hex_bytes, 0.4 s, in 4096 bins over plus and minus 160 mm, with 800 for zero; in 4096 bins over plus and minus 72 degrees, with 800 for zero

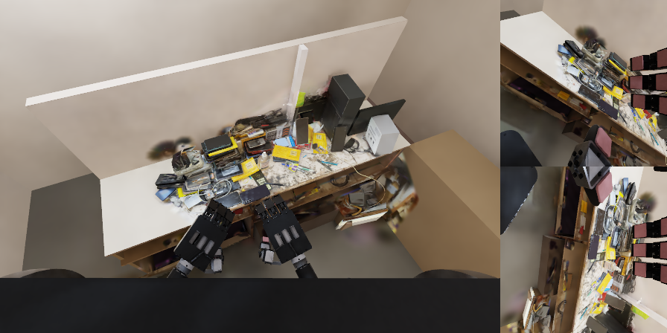R 65 859 292, -88 40 27, 32 7 94, 84, tips -30 89 163, -1 176 200, -5 202 177, -4 221 147. L -120 853 274, 75 62 22, 23 6 -97, 85, tips -27 -96 160, -1 -184 189, -10 -207 165, -10 -225 135. Base. Camera 1183, 0 83 55, 100 0 0

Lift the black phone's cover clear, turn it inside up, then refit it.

8008008008008008004768008008008008008008008008008008008008008008008008008004ED8008008008008008008008008008008008008AF73F822
